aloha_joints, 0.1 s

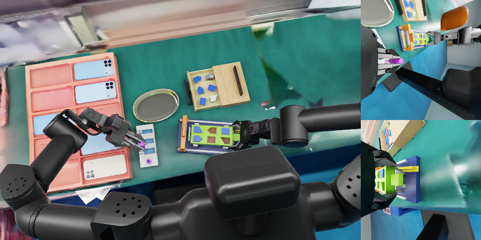R joints -74 -59 118 -127 125 -33 3, 255 -119 63, 10 48 -87, -98 22 1, 76. L joints -46 71 -81 -90 36 -28 -78, 257 239 165, -47 -71 -52, -86 49 11, 15. Camera 65 122 1175, 25 -4 -97, -14 -99 0
[-0.804, 1.237, -1.405, -1.567, 0.626, -0.480, -1.370, 0.14, -1.295, -1.027, 2.059, -2.222, 2.189, -0.583, 0.056, 0.71]

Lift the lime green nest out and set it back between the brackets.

[-0.817, 1.307, -1.389, -1.618, 0.742, -0.278, -1.249, 0.00, -1.395, -1.086, 2.007, -2.332, 2.079, -0.671, 0.032, 0.59]
